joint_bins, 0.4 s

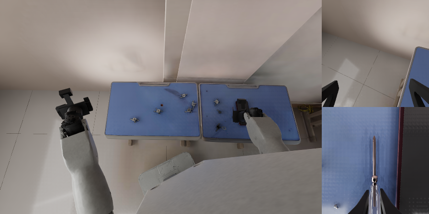R joints 27 -9 -25 84 -18 -49 3, 231 -512 22, 23 -11 -97, -45 -89 -1, 14. L joints -5 8 -1 -96 -1 39 1, 606 273 267, 79 6 -60, -4 -99 -14, 89. Torso joints -47. Base. Head -26 70. Camera 180 29 975, 31 -15 -94, -43 -90 0

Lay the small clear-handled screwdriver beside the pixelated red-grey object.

128 127 128 125 128 131 127 21 128 128 128 128 128 128 128 253 128 128 128 128 128 128
